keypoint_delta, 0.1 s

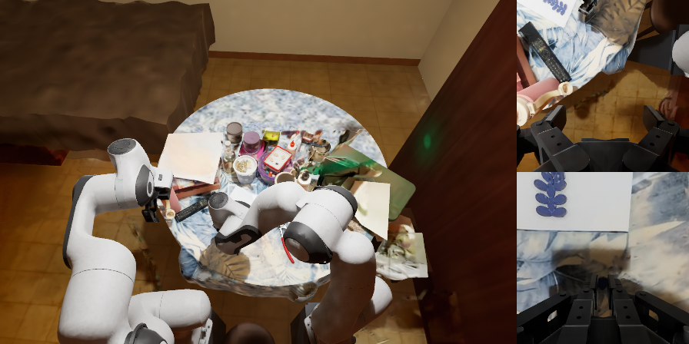R -131 1199 463, 2 100 0, 90 -2 -43, 11. L -347 893 444, 0 100 -4, 3 -4 -100, 85. Camera 1250, 0 83 56, 100 0 0

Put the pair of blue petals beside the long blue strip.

R514494532508500494489501506 L500500500
